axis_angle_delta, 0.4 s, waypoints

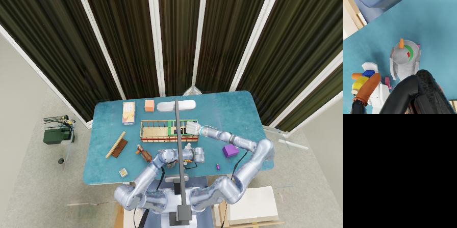R 435 -142 186, -5 -10 -99, 32 94 -11, 65, tips -43 82 127, -59 137 143, -43 77 79, -57 76 66, -73 78 57. L 272 19 89, 5 -31 -95, 45 85 -25, 65, tips 17 83 131, 33 143 143, 30 84 80, 44 81 69, 59 84 56. Camera -103 22 1354, 51 -1 -86, -6 -100 -2

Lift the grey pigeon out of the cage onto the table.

right position: 0.0 0.0 0.0; rotation: 0.16 0.76 0.63 0.1; gripper: 7.1; thumb: 0.0 0.0 0.0; index: 0.0 -0.1 0.0; little: 0.0 0.0 0.0
left position: -0.2 0.1 -2.7; rotation: 0.08 1.00 -0.02 0.6; gripper: 7.1; thumb: 0.0 0.0 0.0; index: 0.0 -0.1 0.0
